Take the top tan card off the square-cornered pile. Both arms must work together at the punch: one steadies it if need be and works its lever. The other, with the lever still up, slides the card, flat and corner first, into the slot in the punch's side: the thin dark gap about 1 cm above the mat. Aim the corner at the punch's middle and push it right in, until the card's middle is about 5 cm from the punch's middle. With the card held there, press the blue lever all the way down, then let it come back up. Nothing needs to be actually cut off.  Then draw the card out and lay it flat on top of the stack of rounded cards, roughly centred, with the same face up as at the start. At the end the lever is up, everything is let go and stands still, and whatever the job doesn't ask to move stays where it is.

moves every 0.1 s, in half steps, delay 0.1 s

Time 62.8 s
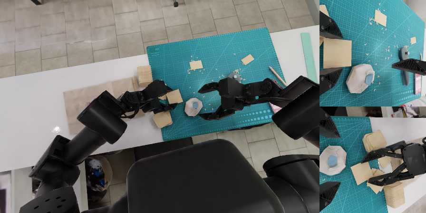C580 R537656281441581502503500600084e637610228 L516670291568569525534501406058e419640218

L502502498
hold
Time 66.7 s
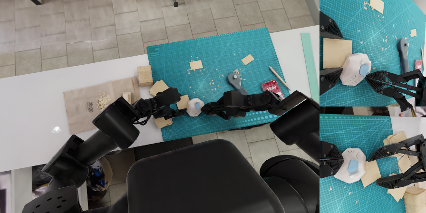C580 R547671278441581502502500600000e638607212 L526673286568569525534501406058e426644219

hold
hold
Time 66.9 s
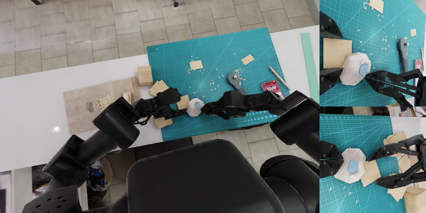C580 R547671278441581502502500600000e638607212 L526673286568569525534500406058e426644219

R500500502 L502498500
R498500502 L502498498
R500500500 L502498498
L502498500
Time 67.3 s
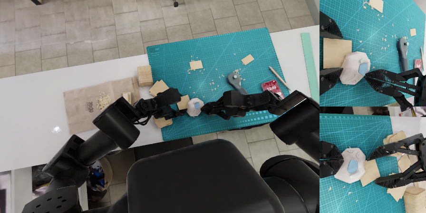C580 R547671278441581502502499600000e638607212 L527673286568569525534500406058e426644219

R498484500
R494468500
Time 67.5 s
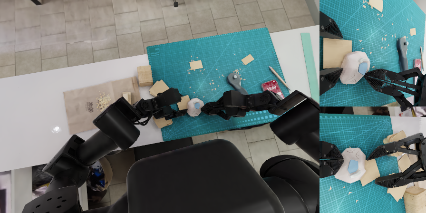C580 R547671278442581502502500600000e638607212 L527673286568569525534500406058e426644219

R479456506
R467452512
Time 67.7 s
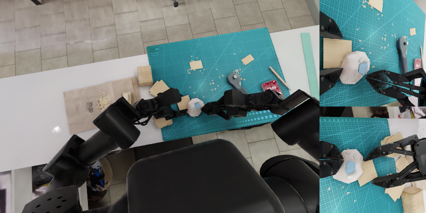C580 R545666278442581501503501600000e638608215 L527673286568569525534500406058e426644219

R461466513
R461482515
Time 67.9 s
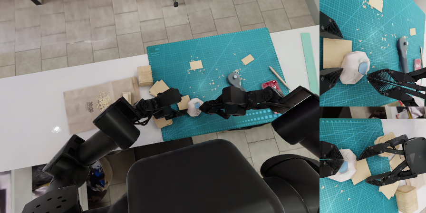C580 R541663279442581502503500600000e638609220 L527673286568569525534500406058e426644219

R473500508
R488510505
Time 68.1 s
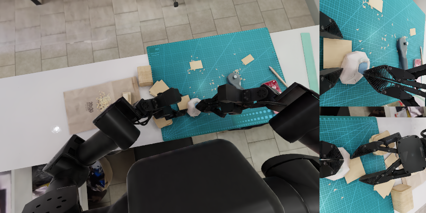C580 R539663279441581502503500600000e638609223 L527673286568569525534500406058e426644219

R496514502
R500514502
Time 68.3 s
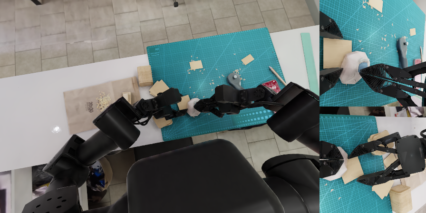C580 R538664279441581502502500600000e637609224 L527673286568569525534500406058e426644219

R502508502
R504506500e504490502
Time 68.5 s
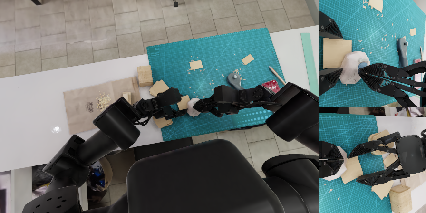C580 R537664280441581502502499600000e637609224 L527673286568569525534500406058e426644219

R504504500e504490502
R506504500
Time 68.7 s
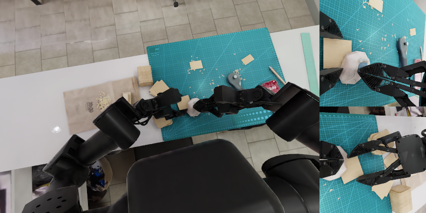C580 R537664280441581502502499600000e638609224 L527673286568569525534500406058e426644219

R504504500
R504504500
